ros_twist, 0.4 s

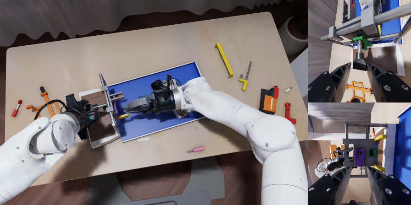R 440 67 142, -4 100 -1, 0 -1 -100, 38. L 458 205 148, 51 -21 -83, -86 -15 -49, 35. Camera 172 15 999, 31 -4 -95, -14 -99 0

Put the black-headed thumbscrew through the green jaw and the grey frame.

right_twist: {linear: {x: 0.000, y: 0.000, z: 0.000}, angular: {x: 0.00, y: 0.00, z: 0.00}}
right_gripper: {position: 0.037}
left_twist: {linear: {x: 0.000, y: -0.005, z: -0.002}, angular: {x: 0.00, y: -0.02, z: 0.01}}
left_gripper: {position: 0.000}
